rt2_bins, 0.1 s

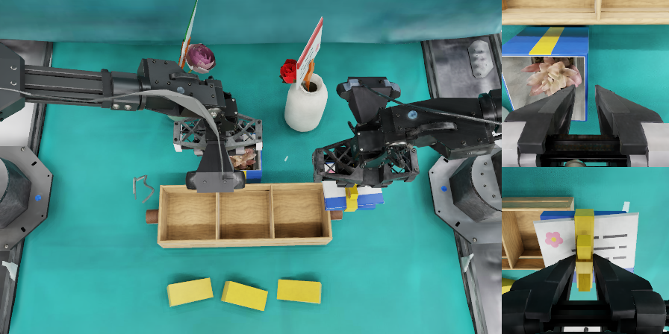R -13 -184 156, 0 0 -100, 0 -100 0, 16. L 72 39 85, 0 -2 -100, 0 100 -2, 18. Camera -222 0 827, 33 -2 -94, -1 -100 2

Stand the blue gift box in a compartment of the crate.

0 128 128 128 128 128 128 255 128 128 128 128 128 128 194
